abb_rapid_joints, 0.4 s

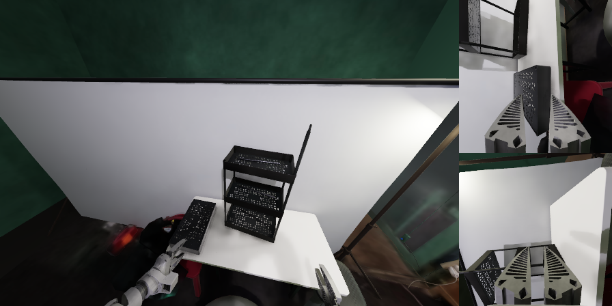R joints -82 -3 24 -53 85 -24 67, 299 -391 144, 99 -11 -2, -1 10 -100, 34. L joints 76 29 4 -72 73 -20 17, 425 283 58, 82 -30 -49, -48 11 -87, 69. Base. Camera 55 22 884, 87 0 -49, 0 -100 1
T_ROB_R: MoveAbsJ [-81.7,-2.8,24.4,-52.5,85.4,-23.9,66.9], vmax, fine, tool0;
T_ROB_R: g_MoveTo 34.3;
T_ROB_L: MoveAbsJ [76.2,28.8,4.5,-71.7,72.7,-20.0,17.2], vmax, fine, tool0;
T_ROB_L: g_MoveTo 69.2;
Set_base [0.0,0.0,0.0];

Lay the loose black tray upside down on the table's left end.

T_ROB_R: MoveAbsJ [-81.8,-2.8,24.3,-52.5,85.4,-23.8,66.9], vmax, fine, tool0;
T_ROB_R: g_MoveTo 35.3;
T_ROB_L: MoveAbsJ [88.7,31.1,-1.5,-86.2,69.4,-18.7,13.6], vmax, fine, tool0;
T_ROB_L: g_MoveTo 70.4;
Set_base [-0.1,0.1,0.0];
